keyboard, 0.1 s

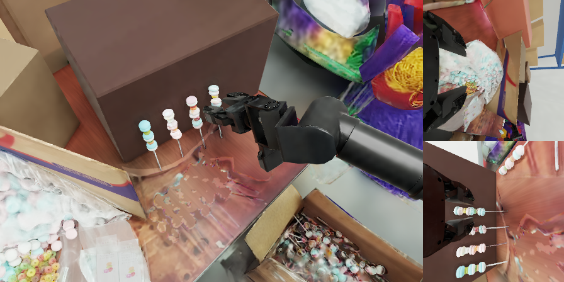R 49 722 497, -42 65 64, -83 0 -55, 38. L -492 587 -63, 3 58 82, 100 0 -4, 82. Camera 853, 4 88 47, 100 -4 0

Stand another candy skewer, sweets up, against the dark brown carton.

R> d8 s10 k2 e1 j1 z2
